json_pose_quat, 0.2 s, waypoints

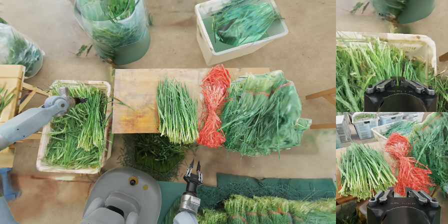R 472 -321 658, 79 0 -61, -1 -100 0, 26. L 587 493 451, 32 12 -94, 34 -94 0, 6. Camera 544 -134 1495, 15 5 -99, 35 -94 0
{"right": {"position": [0.472, -0.321, 0.658], "rotation": [0.001, 0.898, -0.004, 0.440], "gripper": 0.026}, "left": {"position": [0.587, 0.493, 0.451], "rotation": [0.031, -0.970, -0.168, -0.171], "gripper": 0.006}}

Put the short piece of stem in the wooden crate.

{"right": {"rotation": [0.001, 0.898, -0.004, 0.439]}, "left": {"position": [0.589, 0.498, 0.436], "rotation": [0.034, -0.969, -0.172, -0.172], "gripper": 0.000}}
